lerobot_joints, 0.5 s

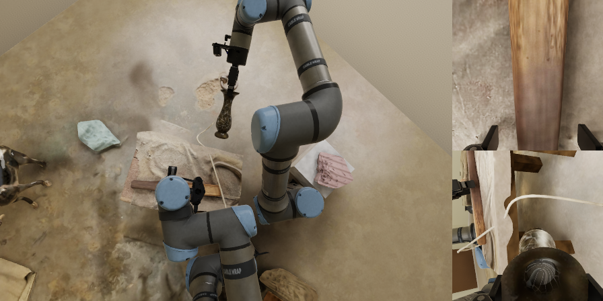R joints 58 -55 60 -36 -70 -81, 519 -237 269, -50 72 -47, 30 -37 -88, 78. L joints 58 -113 118 -100 -74 106, 400 170 281, 21 19 -96, -67 74 0, 81. Camera 266 14 1059, 12 -11 -99, -68 -74 0
{"right_j1.pos": 58.0, "right_j2.pos": -54.7, "right_j3.pos": 60.3, "right_j4.pos": -35.9, "right_j5.pos": -69.7, "right_j6.pos": -81.0, "right_grip.pos": 89, "left_j1.pos": 57.8, "left_j2.pos": -113.3, "left_j3.pos": 118.3, "left_j4.pos": -99.8, "left_j5.pos": -74.3, "left_j6.pos": 105.8, "left_grip.pos": 92}

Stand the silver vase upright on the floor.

{"right_j1.pos": 61.0, "right_j2.pos": -70.5, "right_j3.pos": 80.3, "right_j4.pos": -69.8, "right_j5.pos": -75.8, "right_j6.pos": -69.3, "right_grip.pos": 43, "left_j1.pos": 57.8, "left_j2.pos": -113.6, "left_j3.pos": 113.1, "left_j4.pos": -94.3, "left_j5.pos": -74.3, "left_j6.pos": 105.8, "left_grip.pos": 100}
